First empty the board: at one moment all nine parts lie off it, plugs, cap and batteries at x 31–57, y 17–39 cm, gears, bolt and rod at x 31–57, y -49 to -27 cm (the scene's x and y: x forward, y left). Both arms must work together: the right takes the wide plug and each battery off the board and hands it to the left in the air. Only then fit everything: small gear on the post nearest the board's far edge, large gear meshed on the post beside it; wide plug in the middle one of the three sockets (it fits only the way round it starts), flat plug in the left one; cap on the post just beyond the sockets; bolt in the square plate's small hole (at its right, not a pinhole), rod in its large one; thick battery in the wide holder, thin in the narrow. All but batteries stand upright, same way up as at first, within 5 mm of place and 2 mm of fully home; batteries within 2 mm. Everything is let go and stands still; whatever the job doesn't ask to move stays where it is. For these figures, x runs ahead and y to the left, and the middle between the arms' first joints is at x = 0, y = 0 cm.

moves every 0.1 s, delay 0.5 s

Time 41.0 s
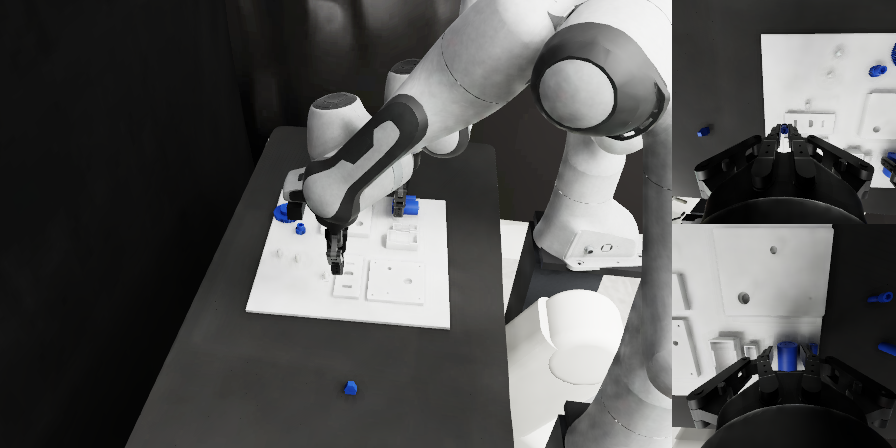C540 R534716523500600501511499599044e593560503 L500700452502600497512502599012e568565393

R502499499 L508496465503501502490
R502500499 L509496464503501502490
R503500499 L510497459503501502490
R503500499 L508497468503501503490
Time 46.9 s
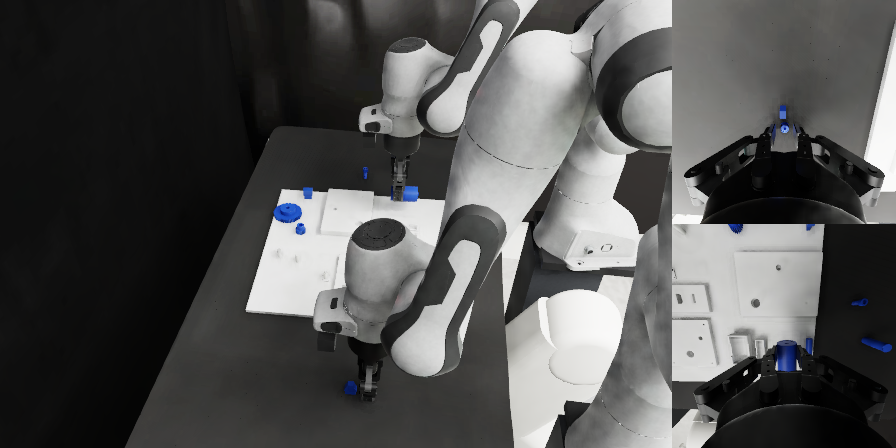C540 R532702521501600500512500599031e607556500 L511718402500600501513499599033e570561381

R474494462481499503490 L500476501
R472495461480499503490 L501470500
R473497465482500503490 L503470500
R471498465482500503490 L504463500
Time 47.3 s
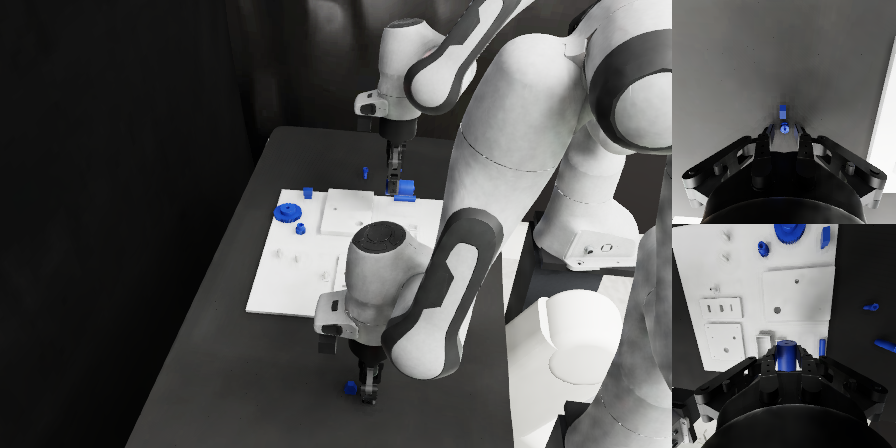C540 R528695512498599483513517598031e612555499 L511719402500600501513499599033e570562381

R470498463481500504490 L506457501
R472499467482500504490 L508458501
R471499465482500504490 L508460501
R470498464481500504490 L509463501
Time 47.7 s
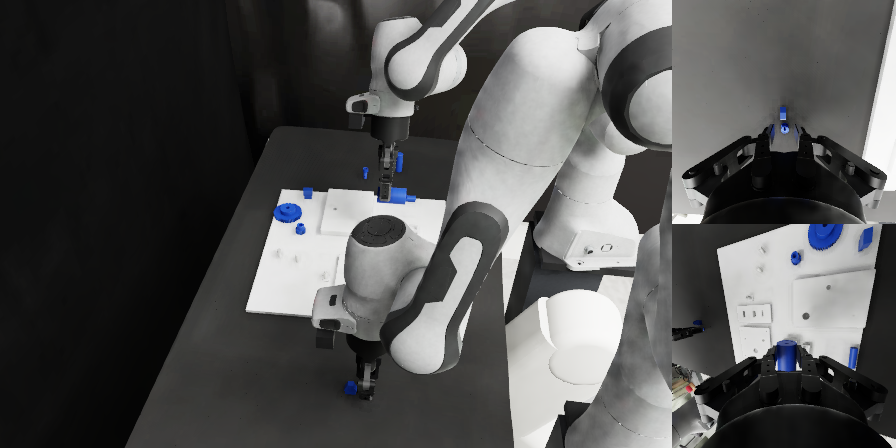C540 R521692499495593463513537592031e609555499 L509713402499600501513500599033e575560380

R472499467483500503490 L510470501
R470499465482500504490 L511478501
R468499463481501504490 L511485502
R470500466483501504490 L511490502
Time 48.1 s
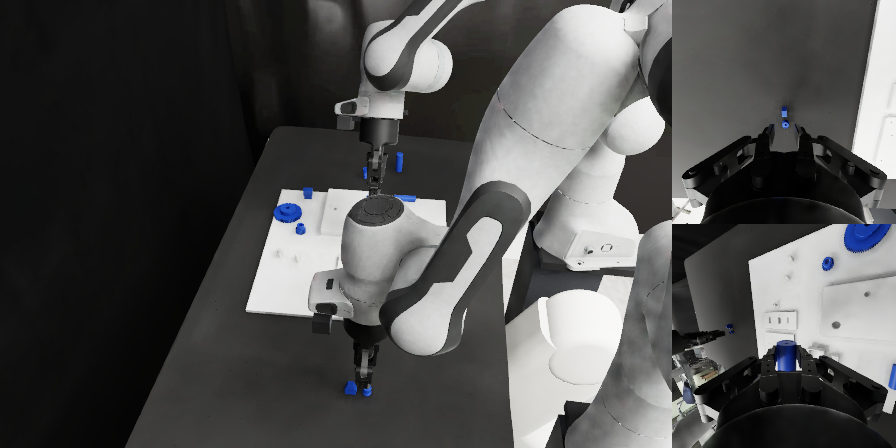C540 R516690489493585449513552585031e604556499 L509705402499600500513500599033e582557379

R471502469484501504490 L511493502
R473503472486501504490 L510493502
R476503476488501504490 L509493503
R478504480490501504490 L507493502
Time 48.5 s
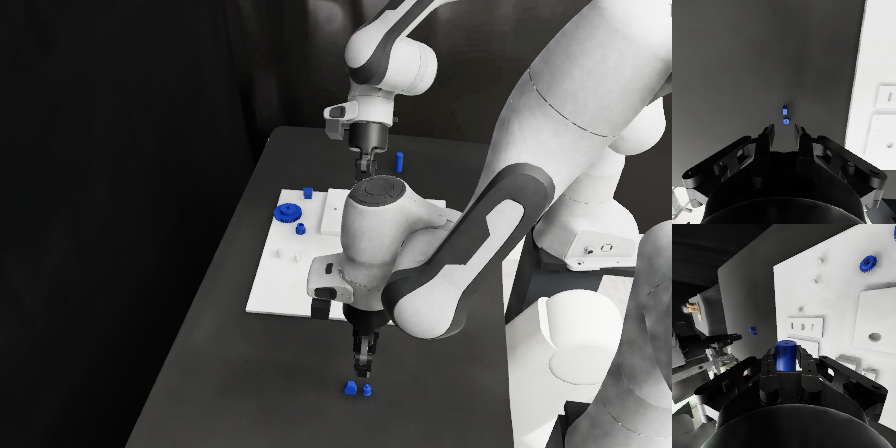C540 R510687479491574433512567573031e598558499 L509699401498600500513500599033e588556377

R481504484491502503490 L505494501
R482504487493502503490 L503496499
R484505490494502503490 L501499498
R485505491494502503490 L500501498
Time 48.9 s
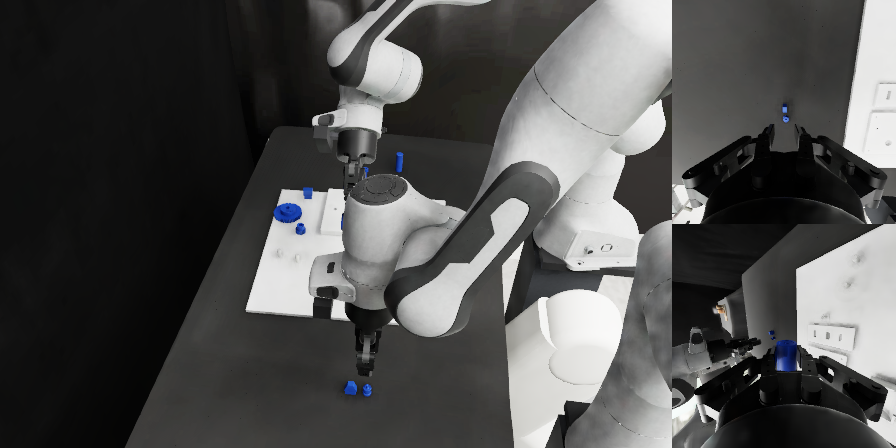C540 R504685469490563423511578562031e592560498 L510699402500600500513500599033e590555377

R486505491495502503490 L499502498
R486505492495502503490 L498502499
R487506493495502504490 L498502499
R488506496496502503490 L498502500
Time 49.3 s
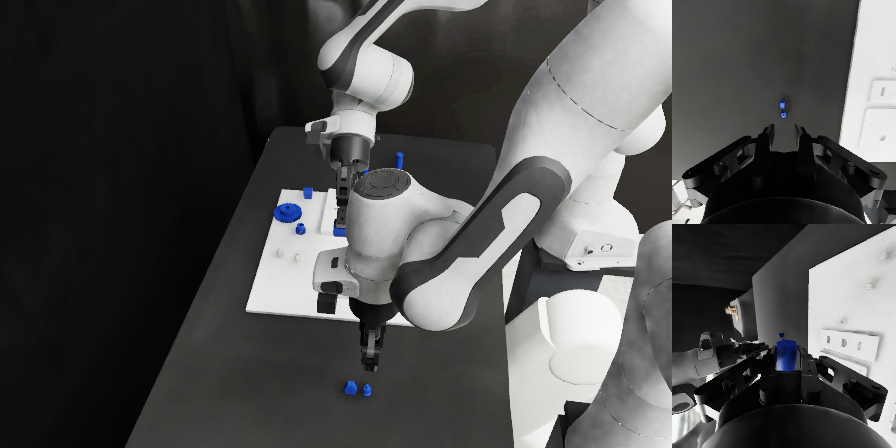C540 R501684465490557418511582556031e588561498 L511697402500600501513499599033e592555377

R490507498498502503490 L498502501
R491507500499502503490 L498502501
R491506500499502503490 L498501501
R491506500499502503490 L498501501
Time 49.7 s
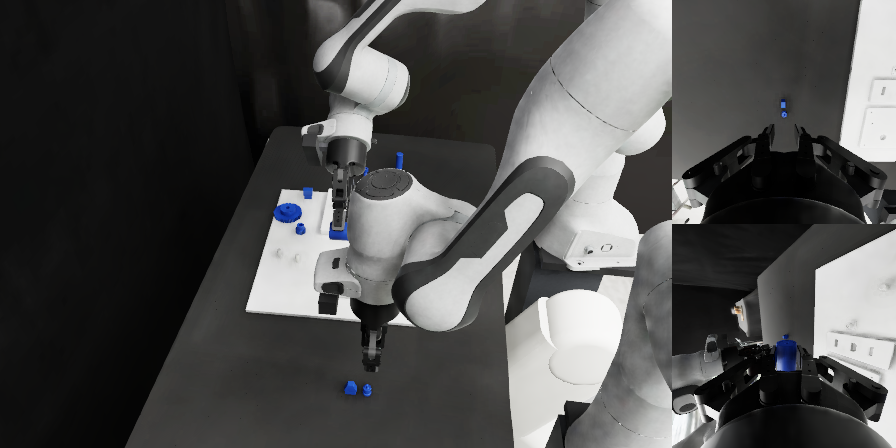C540 R499683462489553416510585552031e586562498 L512697402500600501512499599033e593555377

R491506501499502503490 L498501500
R493507501 L498501500
R495506501 L498501500
R497504501 L498501501
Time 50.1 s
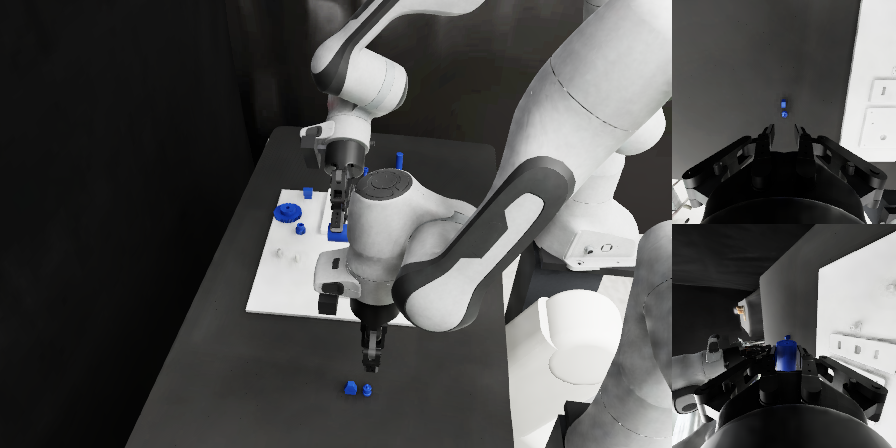C540 R499683461489552415510585551031e585563498 L512697402500600501512499599033e593555377

R498502500 L498501501
L498500501
L498500501
hold
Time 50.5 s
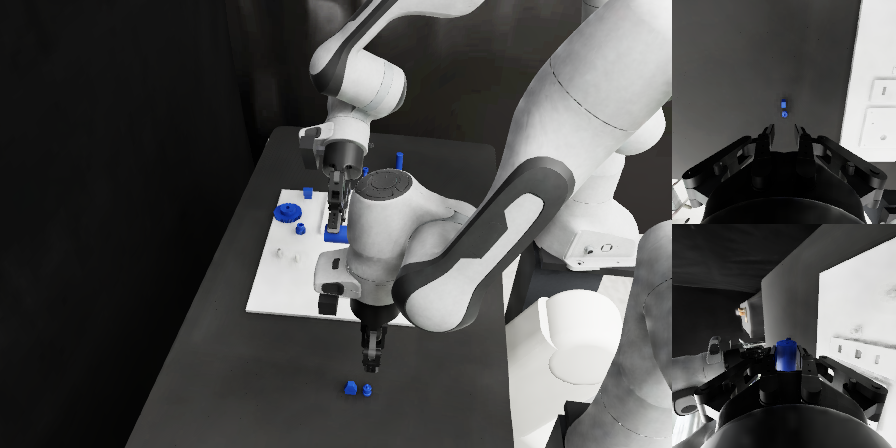C540 R497685462487551415509586550031e584563498 L512698402500600501512499599033e593555377

hold
hold
hold
hold
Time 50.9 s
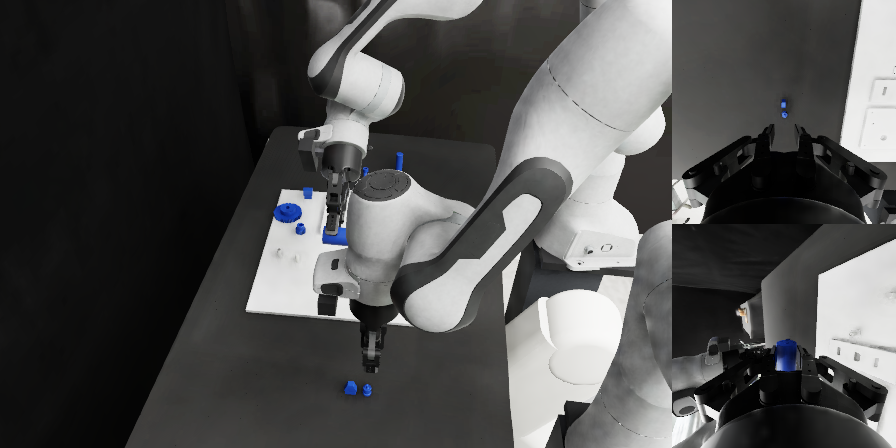C540 R496685461487551415509586550031e583564498 L511698402500600501512499599033e592555377

R502499500
R502499500
R502499500 L499497504503500499522
R502499500 L497494508507500499522
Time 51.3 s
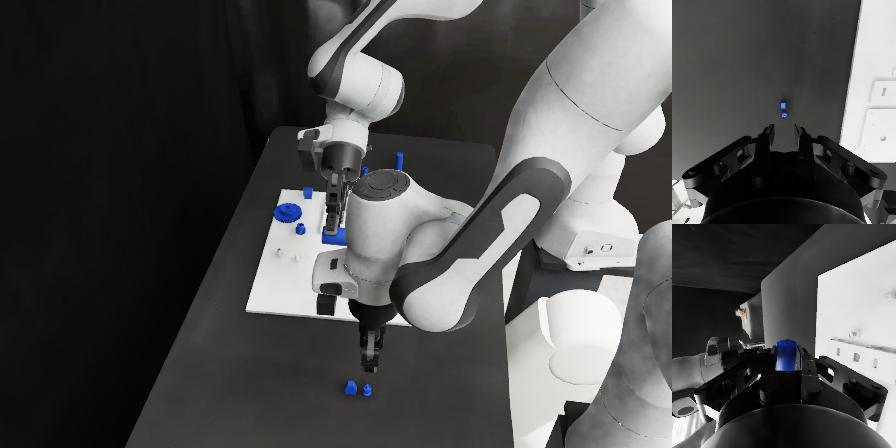C540 R496685462486551415509586550031e583564498 L511698402500600501512499599033e592555377

R502499500 L495487516514501498519
R502499500 L494482522519501497510
R502499500 L493477526523501496500
R502499500 L493473529525502496500
R502499500 L493471531526502496500
R502499500 L493470532527502496500
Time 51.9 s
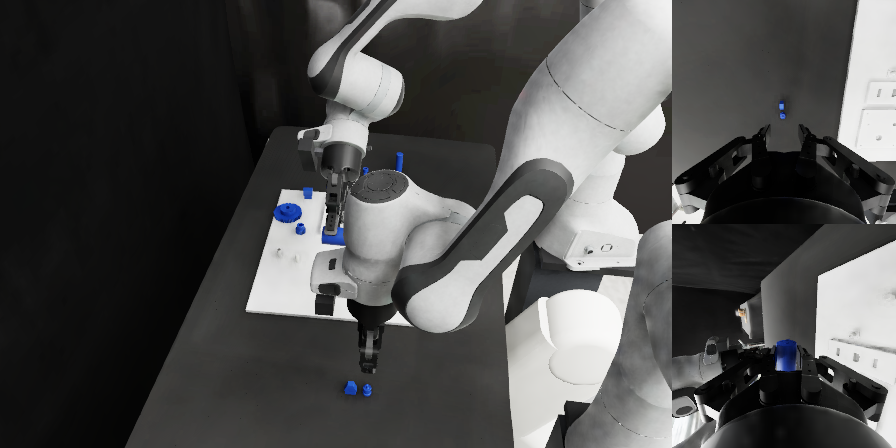C540 R496685462486551415509586550031e583564498 L510697404501600507512493599053e592555377

L494469532527502496500
L493469532528502497500
L493470532528502497500
L492471533528502497500
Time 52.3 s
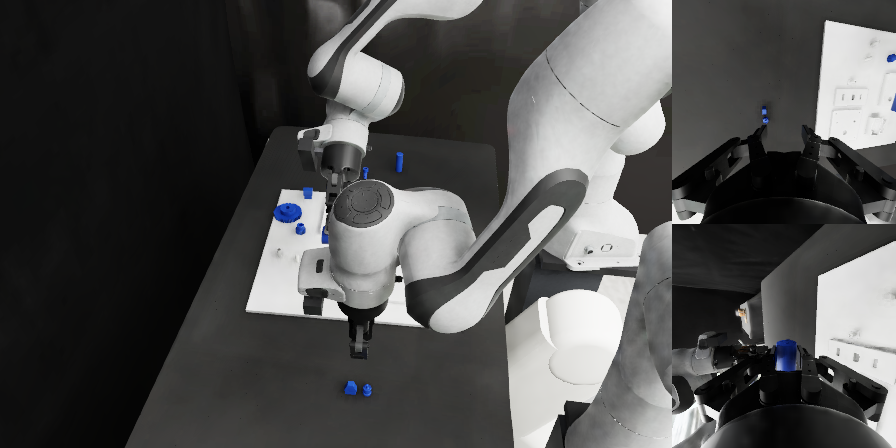C540 R496685462486551415508586550031e583564498 L507692411504595530512470595055e592555376

L491474533528503496500
L490476533528503496500
L490480532527502496500
L491484531527502496500
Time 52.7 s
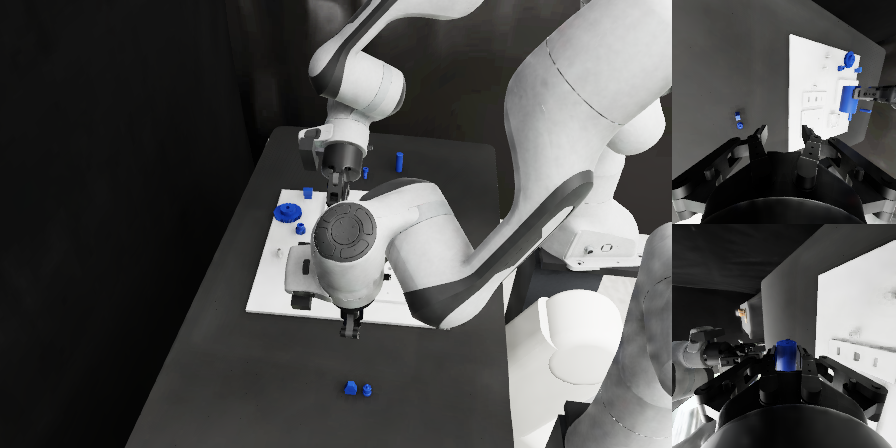C540 R497685462486551415509586550031e584564498 L505683420507584554511445583055e591555375

L493493534521502497500
L495500533514501498500
L497504532509501499500
L500503531506501499500
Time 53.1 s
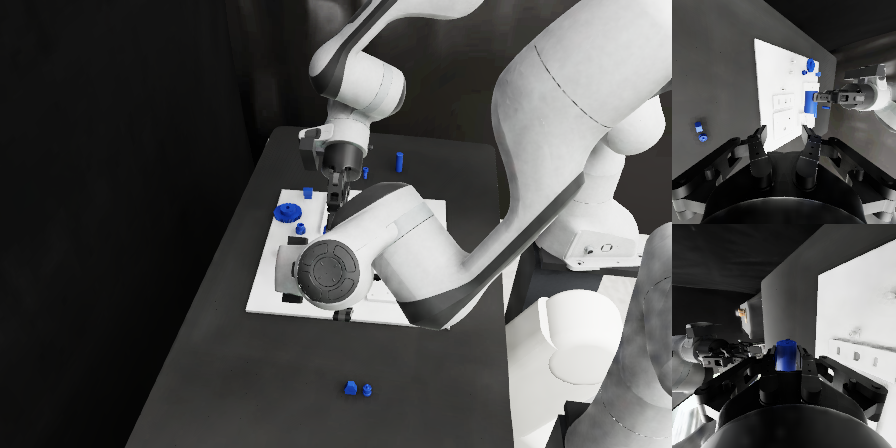C540 R497685462486551415509586550031e584564498 L503676430511566575510425565055e586556375

L501500525504501499500
L501501520503501499500
L500501515
L500503513
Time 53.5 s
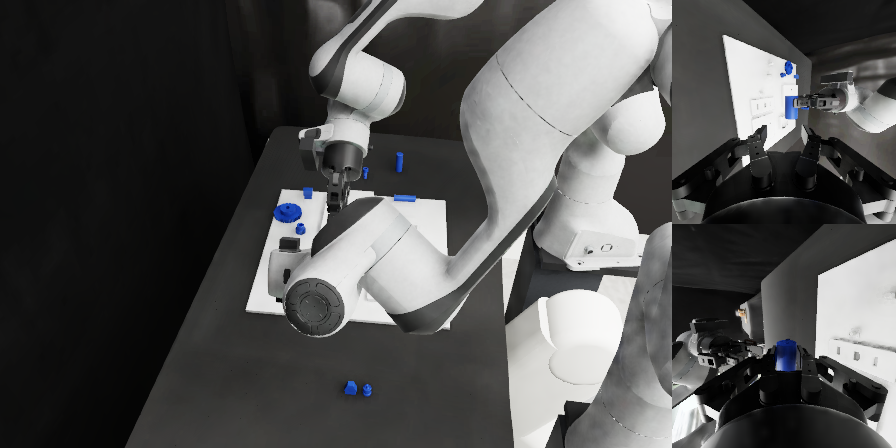C540 R497685462486551415509586550031e584564498 L501675438513553584508415552055e580558377

L500504513
L501504513
L501504513
L500505513
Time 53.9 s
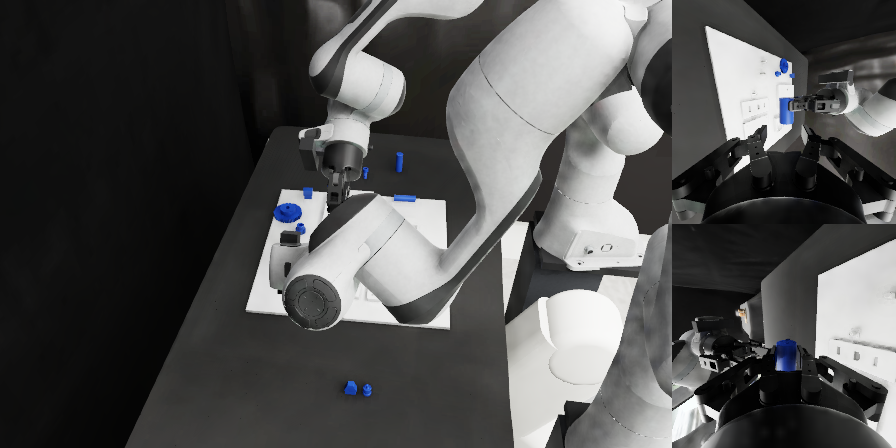C540 R497685462486551415509586550031e584564498 L502676444514550585508414550055e577559379

L499503510
L499502507
L499501505
L498500504
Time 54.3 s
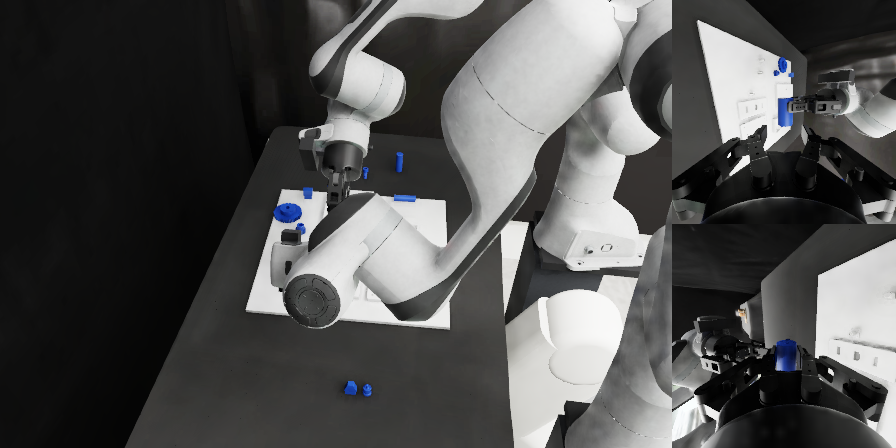C540 R497685462486551415509586550031e584564498 L502677447515549586507413549055e575559380

L499500504
L499500504
L499500503
hold
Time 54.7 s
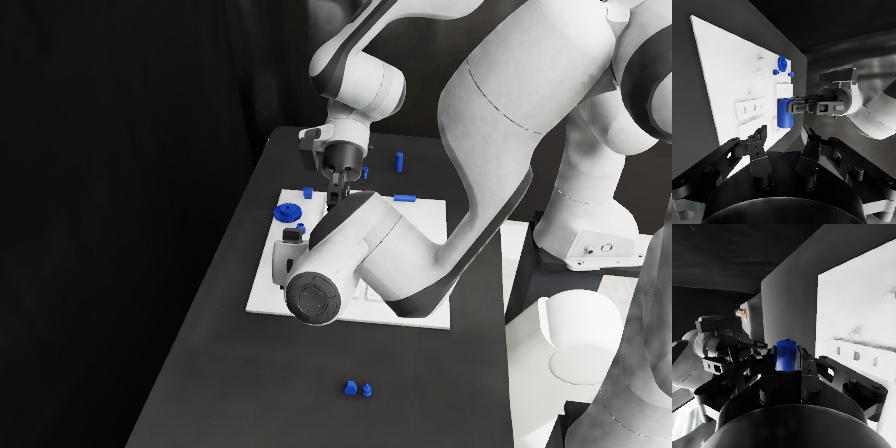C540 R497685462486551415509586550031e584564498 L503678449515549586507413549055e575560381

hold
hold
hold
hold
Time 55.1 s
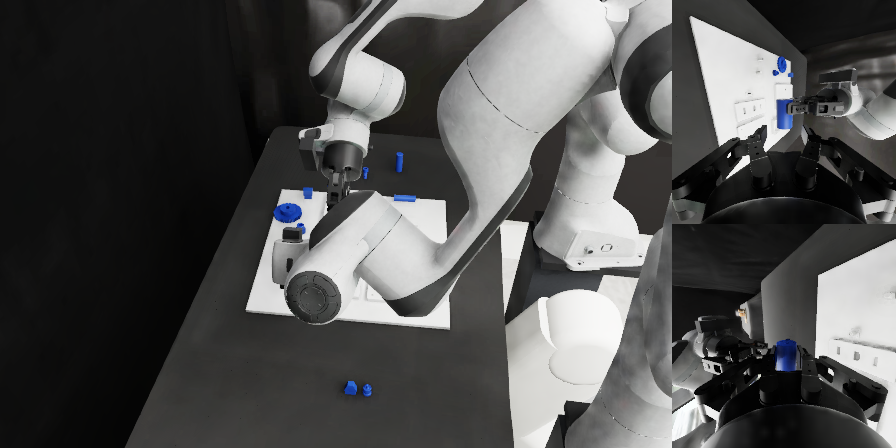C540 R497685462486551415509586550031e584564498 L502678450514549586508413549055e575560381

hold
hold
hold
hold
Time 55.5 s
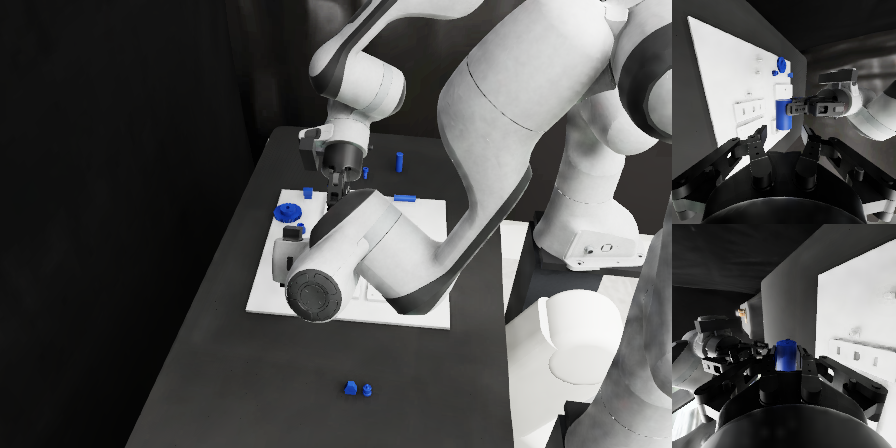C540 R497685462486551415509586550031e584564498 L502678450514549586508413549055e575560381

L501501503
L501503505
L501505508500501499500
L501507509
L501508512
L501509514
L501509514
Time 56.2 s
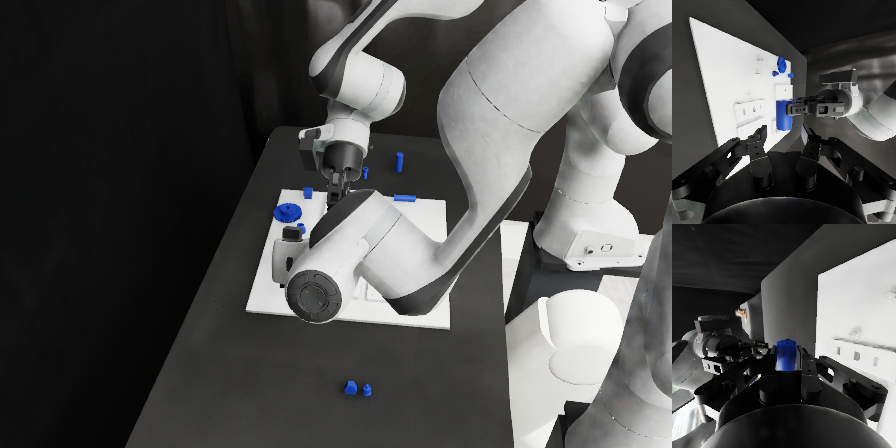C540 R497685461486551415509586550031e584564498 L502678450514549586508413549055e574560381

L501508513
L501507511
L501506510
L501506510
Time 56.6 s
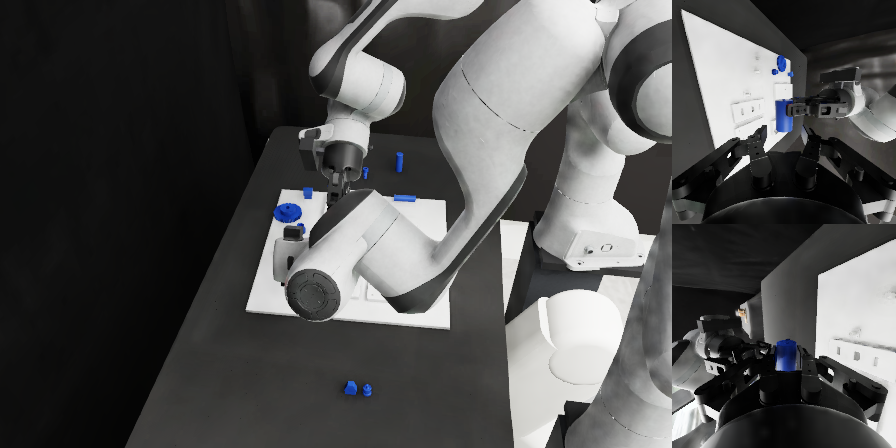C540 R497685461486551415509586550031e584564498 L503681453515549586507413548055e573561383

L501506510
L500505508
L500503506
L499502504
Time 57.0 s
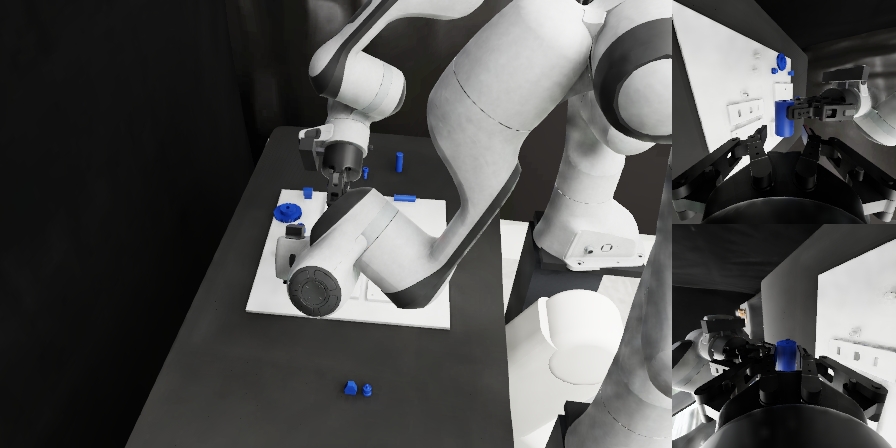C540 R497685461486551415509586550031e584564498 L503682456516549586507413548055e571561384

L499501502
hold
hold
hold
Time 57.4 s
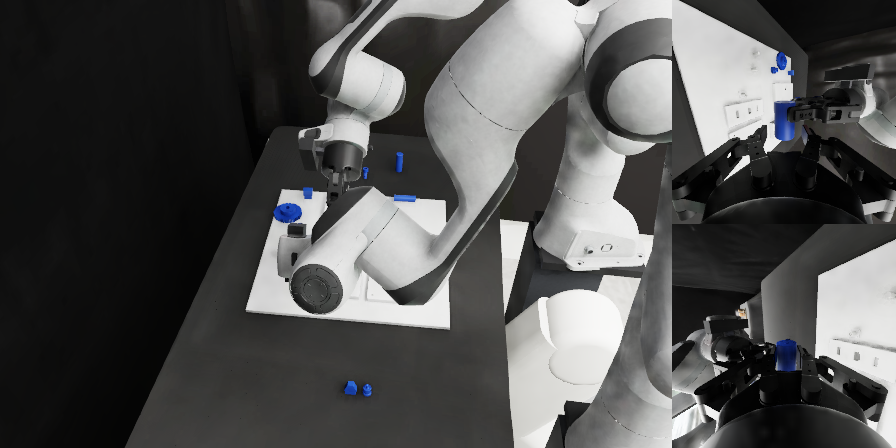C540 R497685462486551415509586550031e584564498 L504684458516549586507413548055e570562385

hold
hold
hold
hold
hold
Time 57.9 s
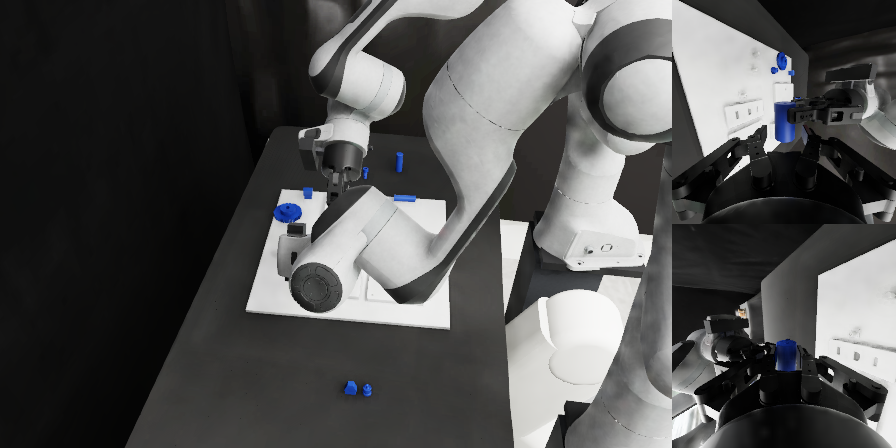C540 R497685462486551415509586551031e584564498 L504684459515549586508413549055e570562386

hold
hold
hold
hold
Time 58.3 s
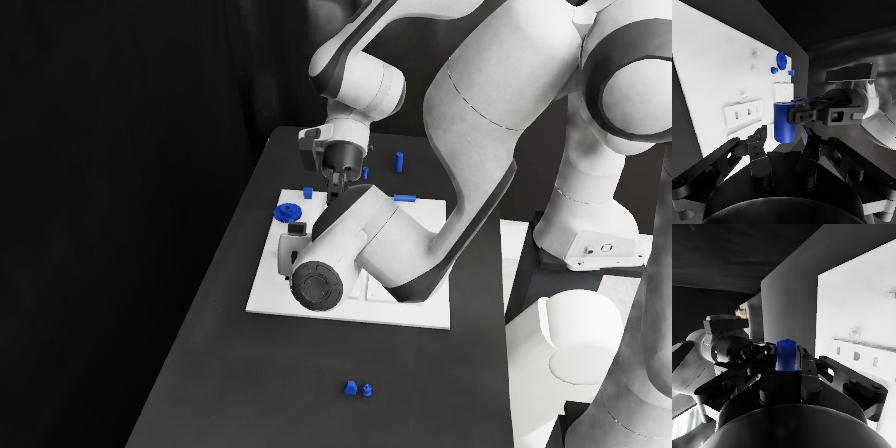C540 R497685462486551415509586551031e584564498 L504684459515549586508413549055e570562386

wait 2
L501500500500500500460
L501500500500500500460
L501500500500500500460
L501500500500500500460
L501500500500500500467
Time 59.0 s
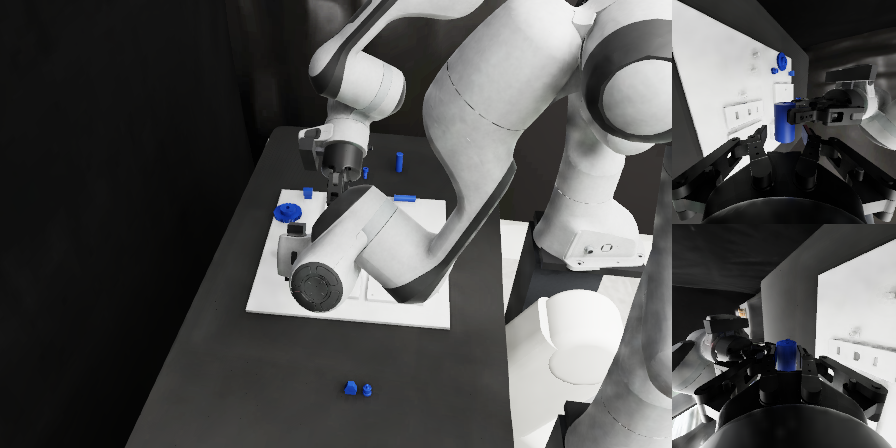C540 R497685462486551415509586551031e584564498 L504684459515549586507413549055e570562386

L501500500500500500469
L501500500500500500469
L501500500500500500469
hold
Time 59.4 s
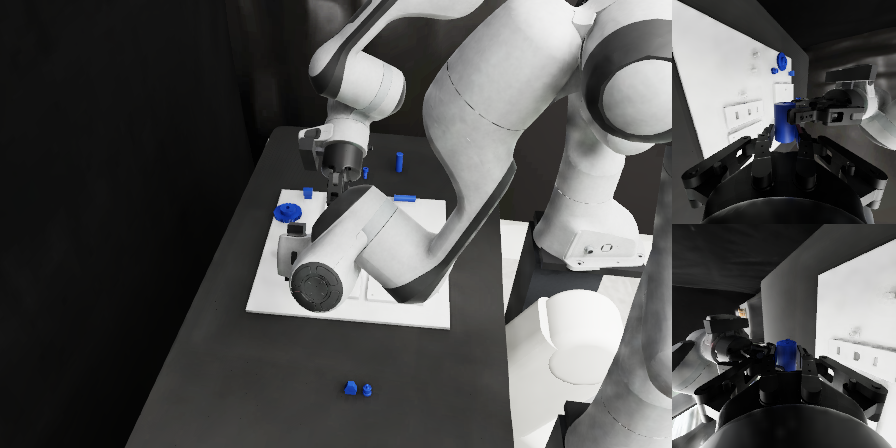C540 R497685462486551415509586551031e584564498 L504684459515549586508413549031e570562386

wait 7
R500500500500500500522
R500500500500500500522
R500500500500500500522
R500500500500500500516
R500500500500500500507
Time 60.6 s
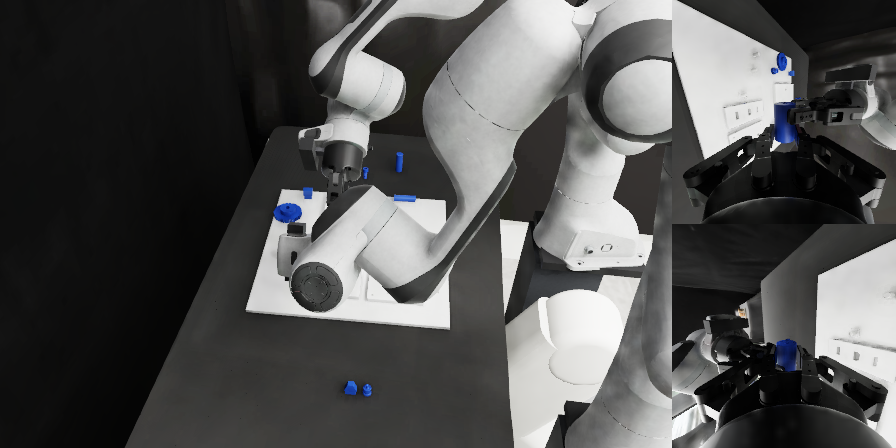C540 R497685462486551415509586551031e584564498 L504684459515549586508413549031e570562386

hold
hold
hold
hold
